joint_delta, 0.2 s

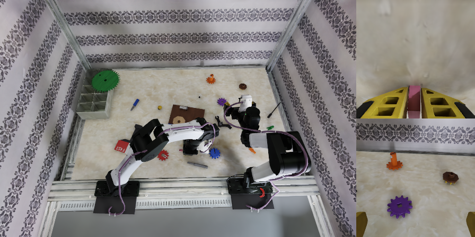R joints 4 84 20 49 0 -1, 385 -285 125, 96 6 -27, 6 -100 1, 93. L joints -62 129 96 -71 -7 27, 180 -16 13, 2 27 -96, -100 4 -1, 10. Camera -177 22 957, 50 0 -87, -2 -100 -1

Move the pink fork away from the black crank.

L500500504495500499514
